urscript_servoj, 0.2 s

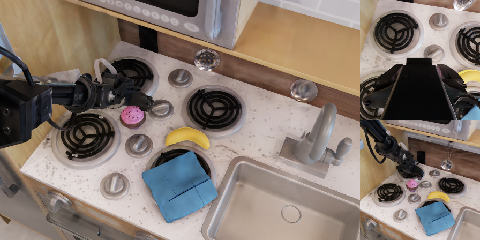R joints 8 32 17 -1 3 1, 424 52 87, 58 6 -81, 14 -99 3, 50. Camera 33 -215 688, 53 23 -82, 40 -92 0
servoj([0.1347, 0.5610, 0.3052, -0.0229, 0.0558, 0.0154])
rq_move(0)

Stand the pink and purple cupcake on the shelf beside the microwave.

servoj([0.1465, 0.6052, 0.2528, -0.0547, 0.0724, 0.0500])
